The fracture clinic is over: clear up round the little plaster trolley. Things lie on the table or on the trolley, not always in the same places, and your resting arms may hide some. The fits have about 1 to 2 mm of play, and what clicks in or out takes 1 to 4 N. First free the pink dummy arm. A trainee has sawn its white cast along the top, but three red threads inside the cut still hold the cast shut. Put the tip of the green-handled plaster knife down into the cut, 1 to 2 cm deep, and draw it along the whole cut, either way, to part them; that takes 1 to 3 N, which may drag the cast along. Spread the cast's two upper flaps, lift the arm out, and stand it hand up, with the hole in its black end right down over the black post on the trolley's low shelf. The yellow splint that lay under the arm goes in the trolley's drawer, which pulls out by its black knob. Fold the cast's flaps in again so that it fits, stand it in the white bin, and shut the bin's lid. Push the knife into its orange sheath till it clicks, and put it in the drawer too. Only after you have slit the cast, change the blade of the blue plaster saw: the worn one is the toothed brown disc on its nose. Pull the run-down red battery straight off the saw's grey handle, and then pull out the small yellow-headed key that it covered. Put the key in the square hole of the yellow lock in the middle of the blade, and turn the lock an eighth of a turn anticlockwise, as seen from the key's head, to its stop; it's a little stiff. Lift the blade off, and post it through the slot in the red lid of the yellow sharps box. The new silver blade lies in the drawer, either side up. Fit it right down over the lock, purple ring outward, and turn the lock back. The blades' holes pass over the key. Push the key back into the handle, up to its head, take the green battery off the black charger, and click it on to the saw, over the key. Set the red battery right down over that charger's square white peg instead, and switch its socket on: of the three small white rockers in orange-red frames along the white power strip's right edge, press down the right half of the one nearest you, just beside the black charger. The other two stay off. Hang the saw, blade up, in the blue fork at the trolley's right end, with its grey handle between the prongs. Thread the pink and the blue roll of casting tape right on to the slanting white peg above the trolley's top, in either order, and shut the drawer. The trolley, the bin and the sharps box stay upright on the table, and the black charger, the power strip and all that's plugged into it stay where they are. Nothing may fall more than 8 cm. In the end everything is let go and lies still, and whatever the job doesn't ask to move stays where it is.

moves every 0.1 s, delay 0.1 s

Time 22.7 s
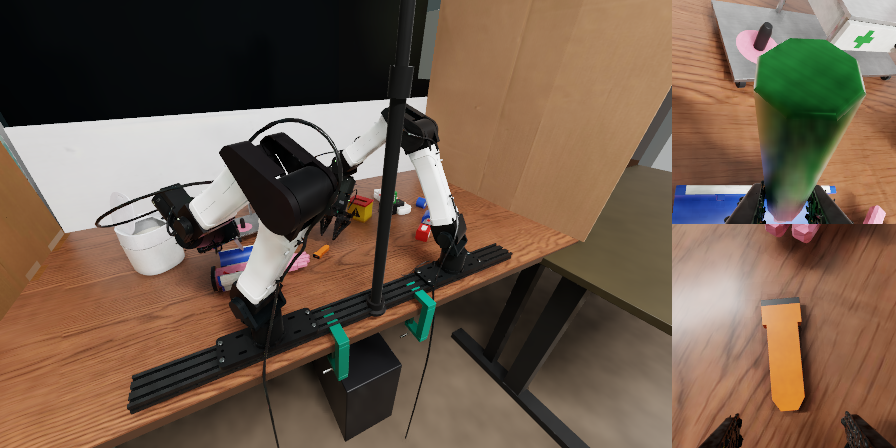C530 R494620432466583455420499560043 L430594403499551586591464522015

L495482497503499507490
L498495498501500504490
L499497498500500503490
L498497498500500503490
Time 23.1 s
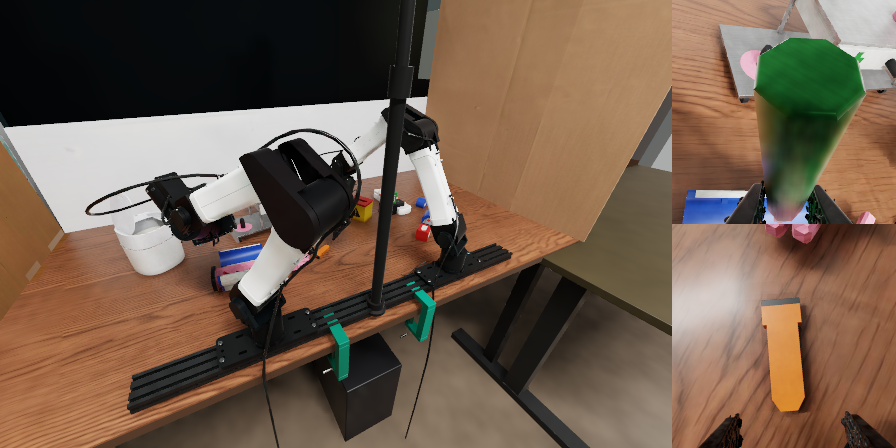C530 R494620432466583455420499560043 L429589402496549587591466523015

L498496499501500504490
L498496499501500504490
L499497500
L498499500
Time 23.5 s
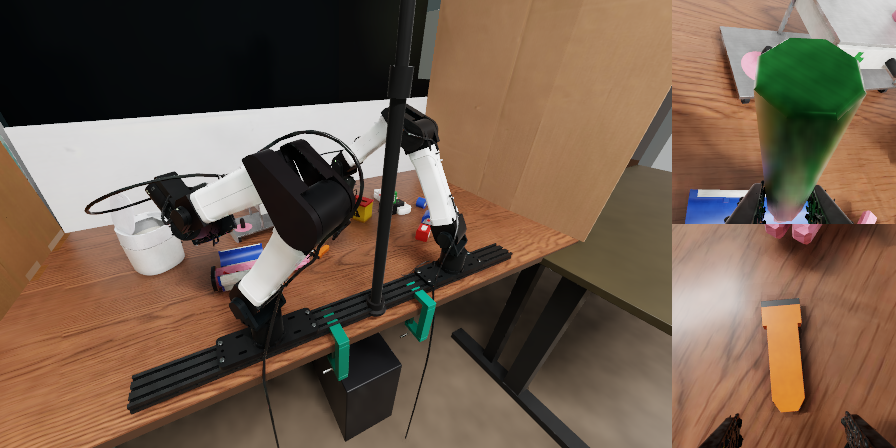C530 R494620432466583455420499560043 L429588402495549587592468523015

hold
hold
hold
hold
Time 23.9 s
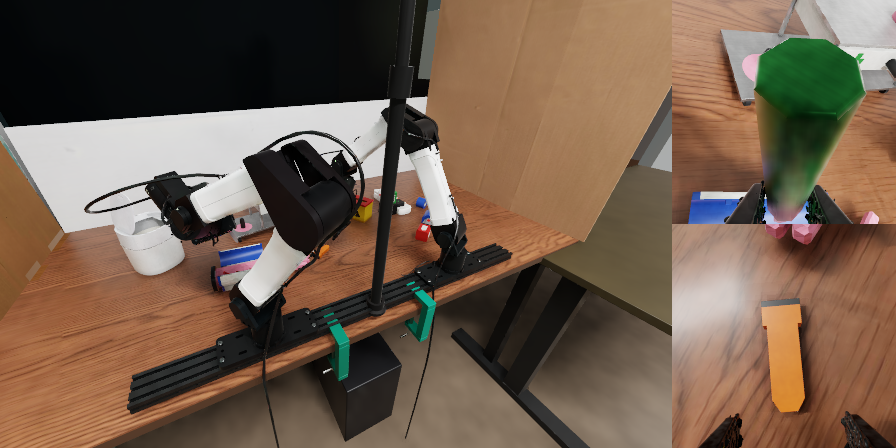C530 R494620432466583455420499560043 L429588402495548587592469523015

hold
R496507495499497500500
R493514490499495501500
R491518487500495501500
R491517488500497501500
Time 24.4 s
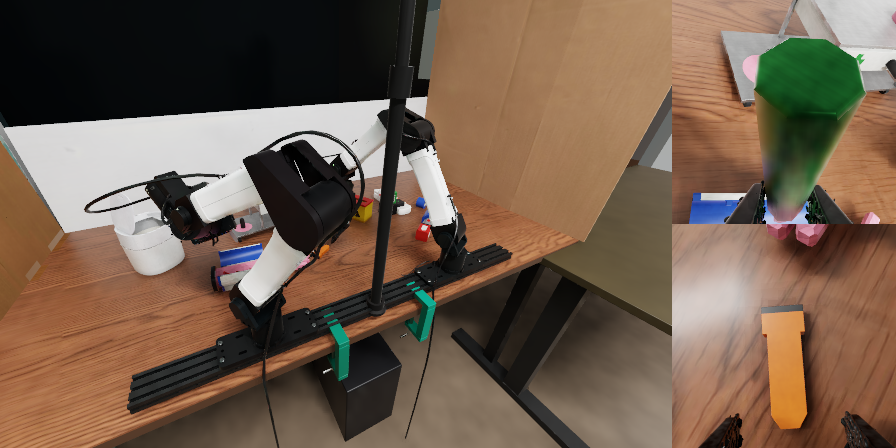C530 R493624430467582454419500558043 L429588402495548587592469523015

R494515490
R496514491
R498508494
R499503497
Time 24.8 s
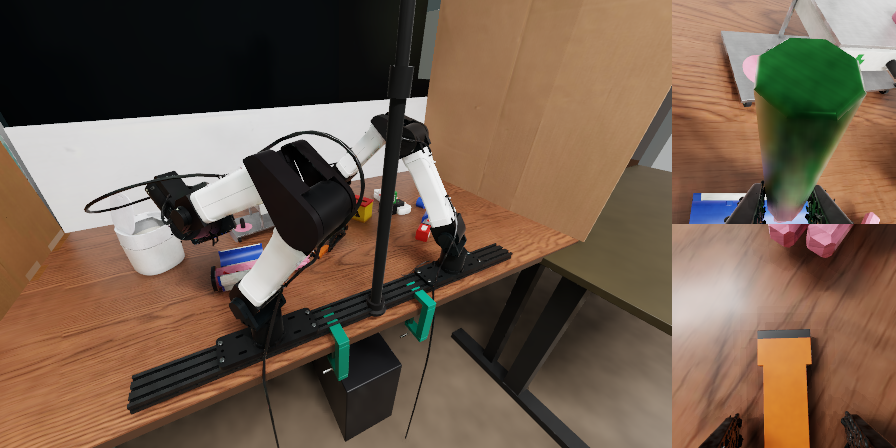C530 R491629427467582453417498555043 L429588402495548588592469523015

hold
hold
hold
R500500501500501499465
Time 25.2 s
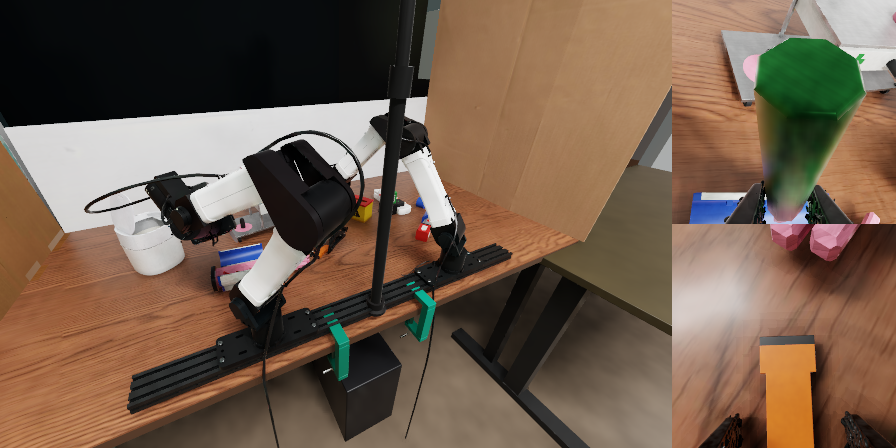C530 R490629426467582453417499556043 L429588402495548587592469523015

R500500501500500499465
R500500501500500500485
R500499501500500500491
R500499501500500500491
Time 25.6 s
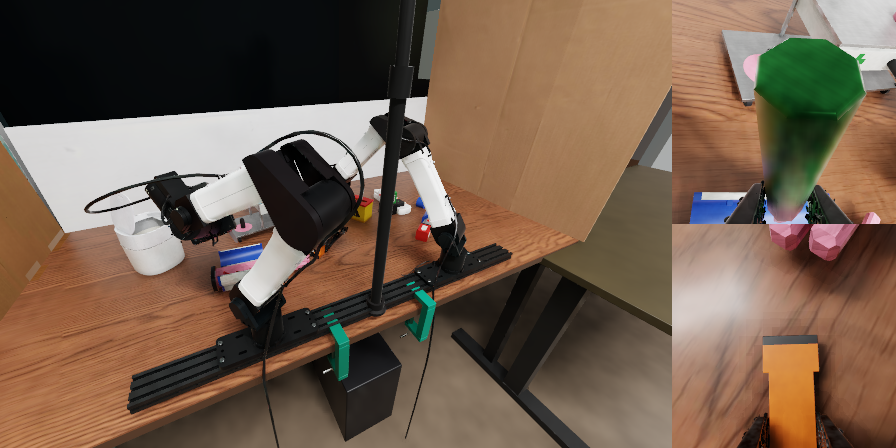C530 R490629426467582453417499556018 L429588402494548587592469523015

R500499501500500500491
R502481501501503501490 L504499504495497491490
R504462501501505502490 L507498508491493482490
R509454494503517507490 L509495512486488475490
R511451490506528514490 L509494514483483471490
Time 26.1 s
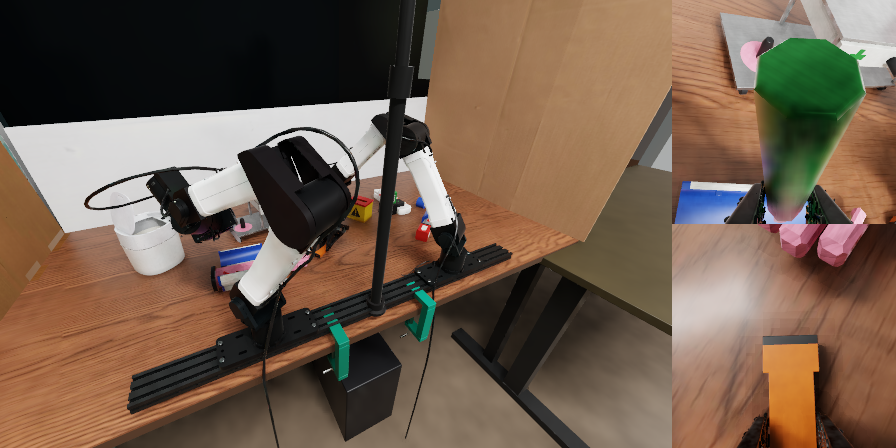C530 R492626425466582454419500559018 L430588403498555584588461528015

R508455488500536517490 L508494514480479470490
R504462488492539516490 L507495513478476470490
R491468490484537517490 L507495513475473473490
R482469491479535518490 L507495513474471476490
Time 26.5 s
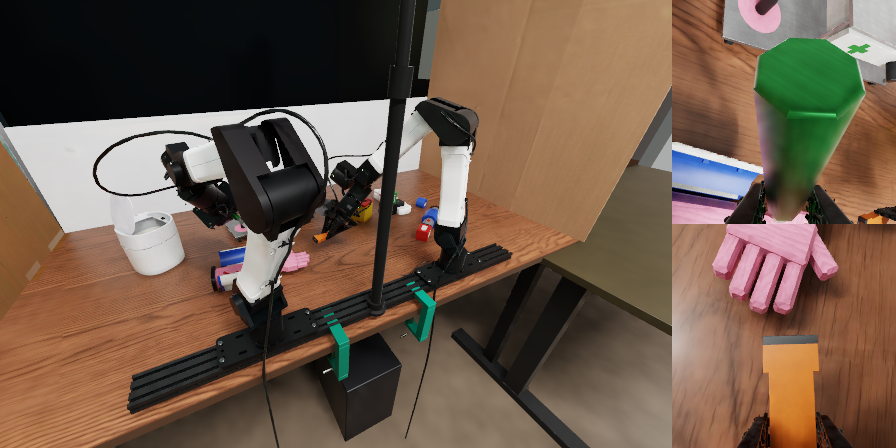C530 R492613423435571475445478580018 L435586408506572569566445552015

R469469496473531520490 L506495514472468481490
R461471499470528522490 L505496513471466484490
R463479503471523517490 L505496514470464490490
R471494503471518509490 L505496513469463494490
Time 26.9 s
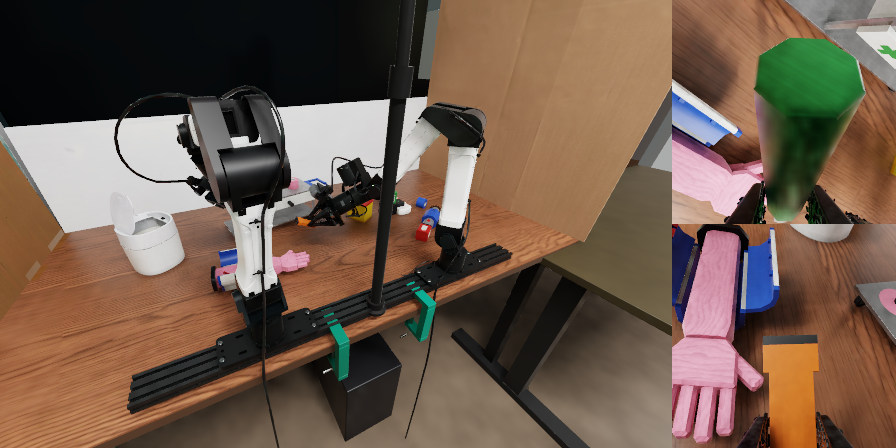C530 R478600422410542485475480595018 L439584413510589544537456582015

R484500505479513503490 L505494514470462502490
R493499506487509501490 L504494514470462507490
R497495506494506501490 L502495511476466511490
R497493506498504501490 L498497509481471513490
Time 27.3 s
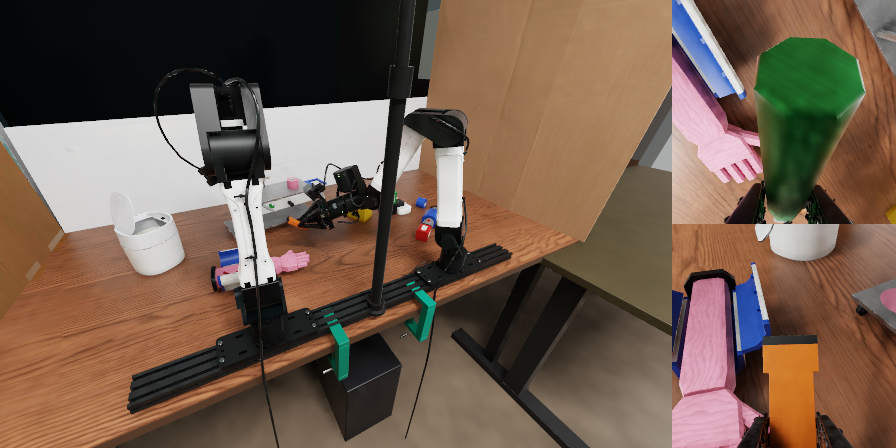C530 R473601422408535486485500599018 L444581419504599513508486599015

R498494506500504501490 L496498502489480511490
R498493506501503502490 L495499500494487508490
R498494505502503502490 L506507497497493505490
R498494504502502502490 L518515499497496504490
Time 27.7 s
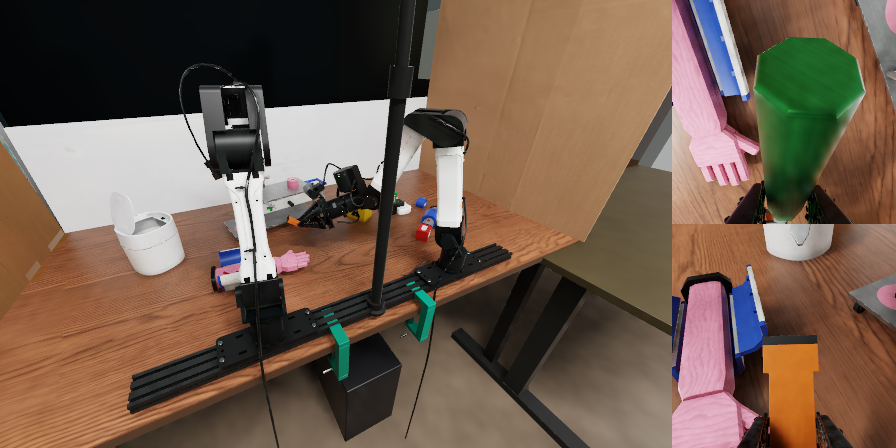C530 R473601423407535487487502599018 L443580421495600503490497599015

R499495502 L518516496496498503490
R499495501 L511510493496498502490
R499495500 L502505492497498502490
R499495500 L500504492497498502490
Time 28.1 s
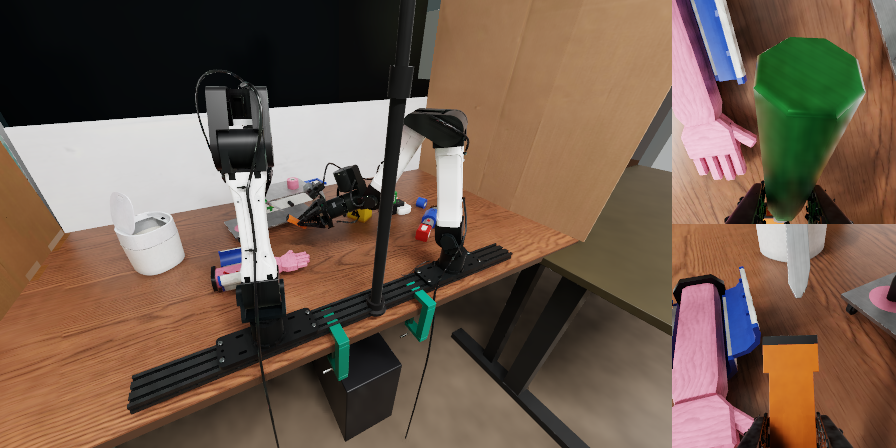C530 R473601424407535489489502599018 L448583422494600502489498599015

R499495499 L500504492497499502490
R499495499 L500503492497499502490
R499496499 L500502494498499502490
R499496500 L500500496
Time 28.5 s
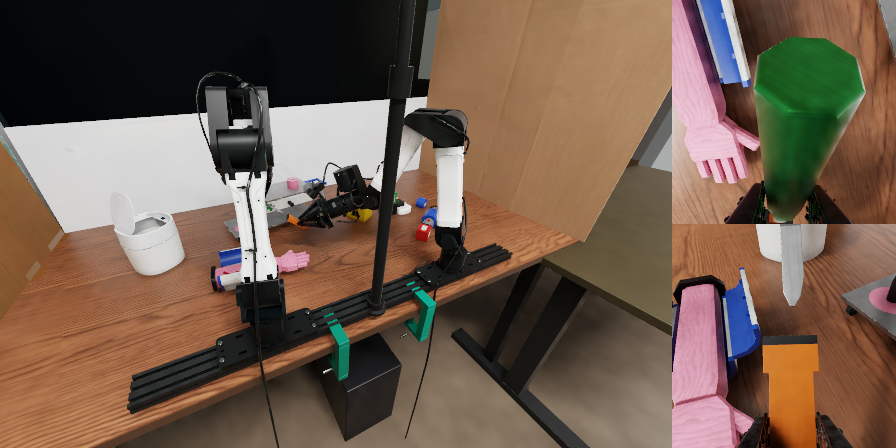C530 R473601423407535489489501599018 L448585421493600500488499599015

R500498500 L500498497
L501497498
L501497499
L501498499
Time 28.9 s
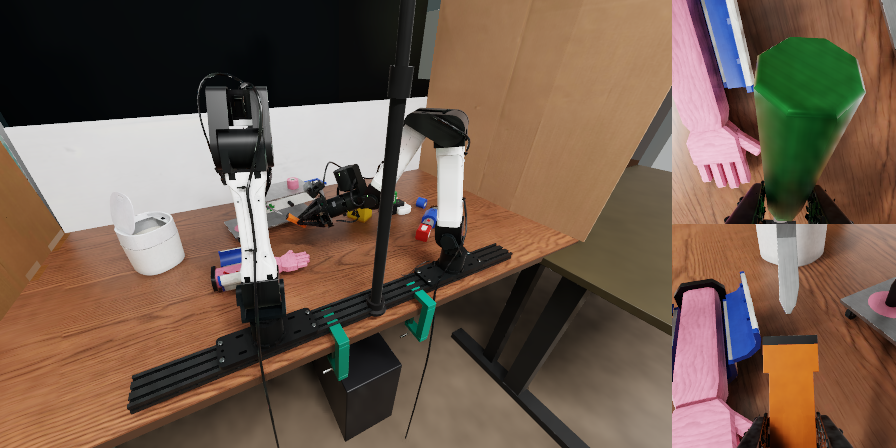C530 R473600423407534489489501599018 L448585421492600499487500599015

hold
hold
hold
hold
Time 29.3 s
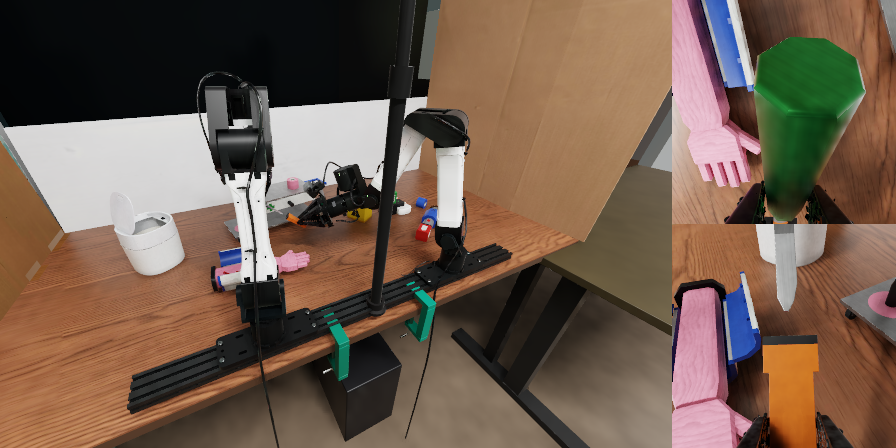C530 R473600423407534489489501599019 L448584420492600500487499599015

L505502502499501500490
L509505503498501501490
L514509504
L516514504
L517518502
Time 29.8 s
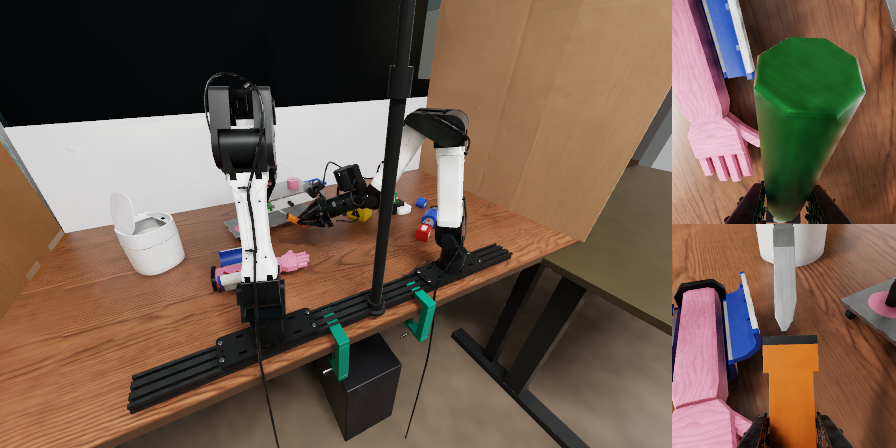C530 R473600423407535489489501599019 L451585421491600499489500599015

L520519503
L522518502
L521518502499498498490
L521518502499498498490
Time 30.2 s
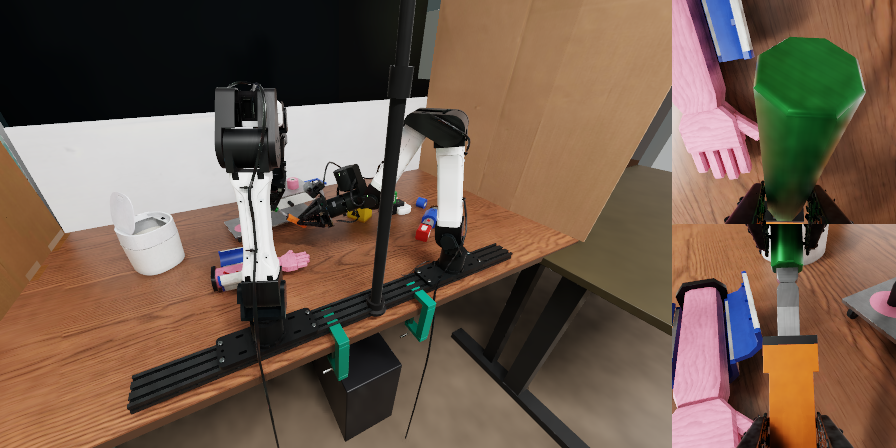C530 R473600423407534489489501599019 L457590422489599499490500599015

L521518502499498498490
L515513502499498498490
L511509501499499497490
L507507501499499497490
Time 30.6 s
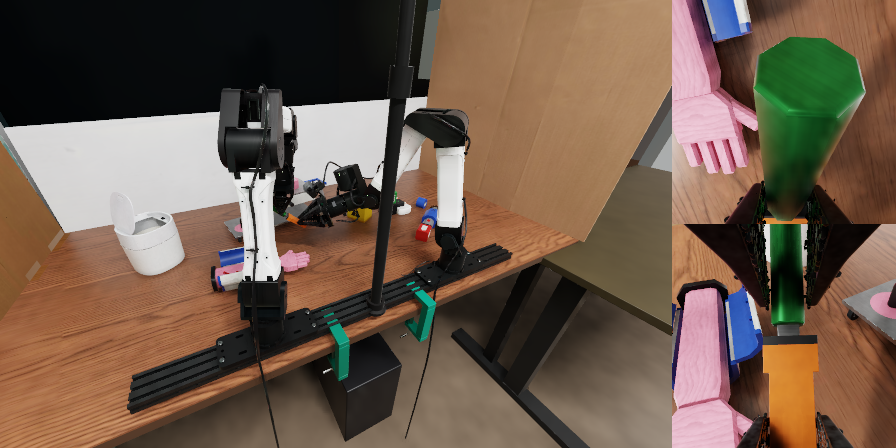C530 R473600423407534489488501599019 L461593422488599499489500599015

L506506501499500497490
L505506501499500497490
L505506501499500497490
L505505501499500497490
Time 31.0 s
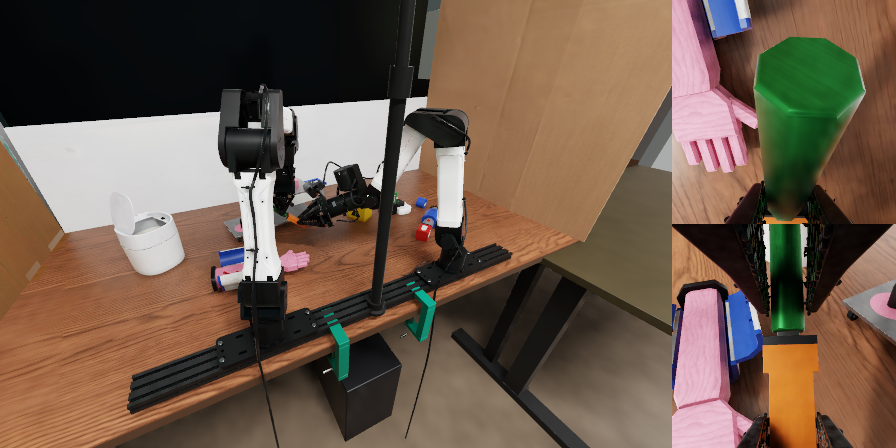C530 R473600423407534489488501599019 L462594422489599499489500599015

L503504501
L502504501
L502504501
L502504501
L502503501
L502503500
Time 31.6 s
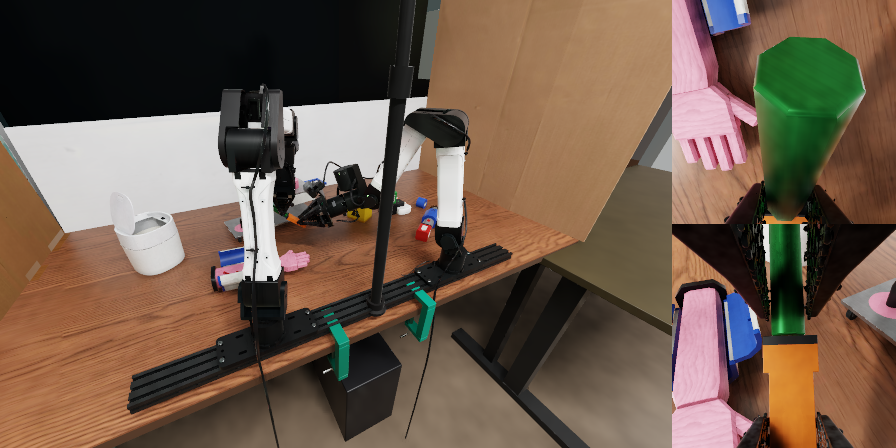C530 R473600423407534489489501599019 L462594422489599499489500599015

L502502500
L502501500
L502501500
R499499500500499500519 L502501500
R499499500500499500519
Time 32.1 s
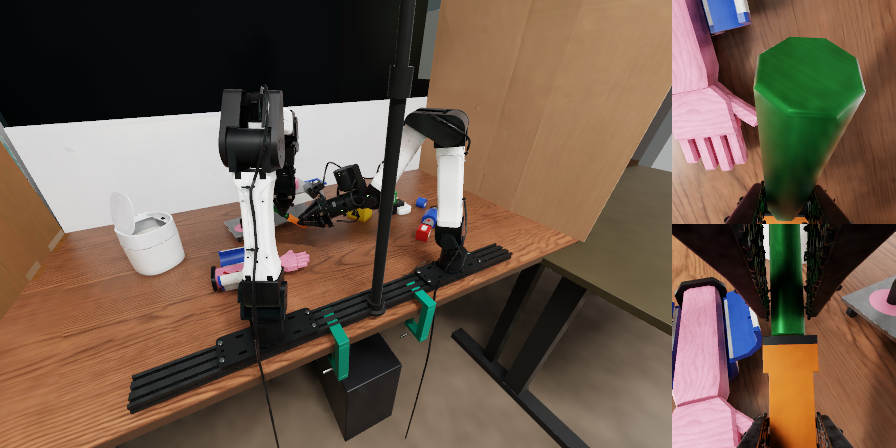C530 R473600423407535489489501599021 L462595422490599499489500599015

R499499499500499500513
R500501498 L495496500
L494495501501500504490
L494495501501500504490
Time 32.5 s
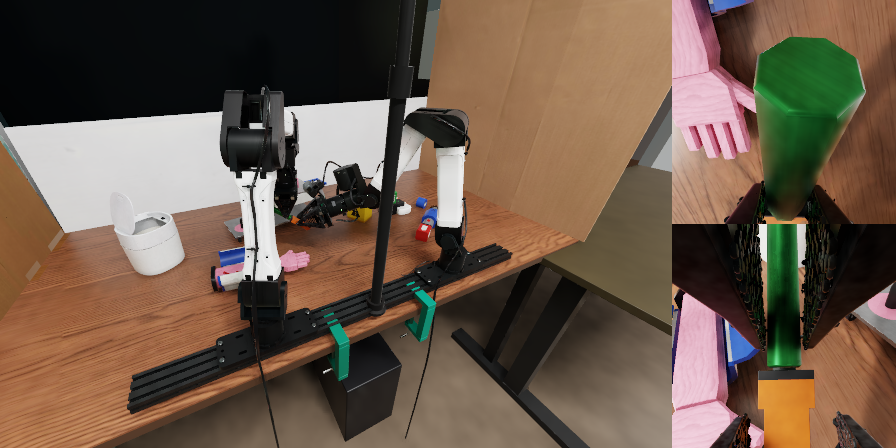C530 R473600424407534489489501599036 L465596422494600497489502599015

R513496505499503498500 L476490498503490499490
R526490512497507496500 L459484495505480493490
R519489521494518492500 L442476492508469487490
R507496528490527487500 L437469491510464483490
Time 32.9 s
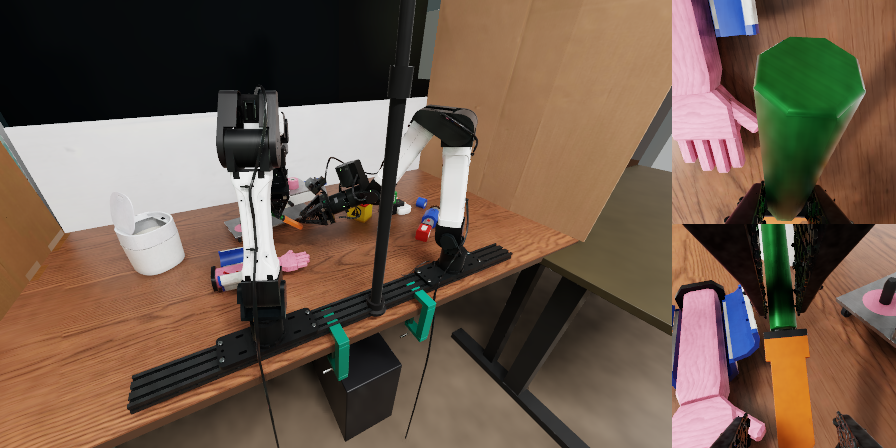C530 R476597425407536492492502600036 L456596421497600497476503597015

R494504535487536483500 L450468495512469483490
R487499543489541484500 L464471498512475485490
R486494547493545487500 L486480501509486490490
R488498550495548487500 L498485503506494494490
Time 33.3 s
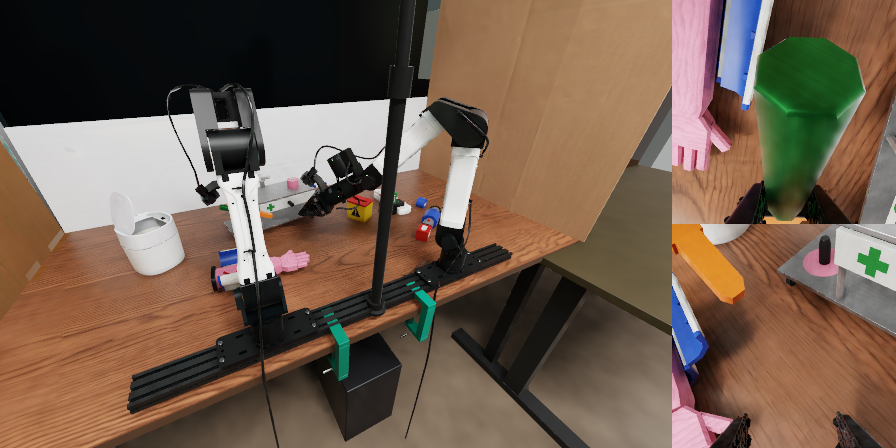C530 R474595433417553514523511597036 L437590417510599505445501584015

R490506551498550487500 L503489504505498496490
R492507552501551489500 L502489503504498497490
R496506546504545492500 L501490502504498498490
R500504540505539495500 L500490502503498499490
